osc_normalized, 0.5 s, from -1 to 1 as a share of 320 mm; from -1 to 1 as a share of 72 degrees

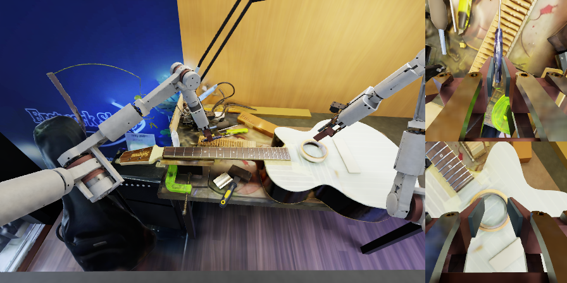R 585 -368 206, 22 26 -94, 76 -65 0, 33. L 673 8 96, 9 -27 -96, -95 -32 1, 11. Base. Head 0 48. Camera 113 -1 696, 67 -1 -75, 0 -100 0

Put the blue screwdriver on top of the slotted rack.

[0.000, 0.000, 0.000, 0.000, 0.000, 0.000, 0.12, 0.006, -0.004, -0.066, -0.002, -0.005, -0.003, 1.00, 0.000, 0.000, 0.000, 0.000, 0.000]
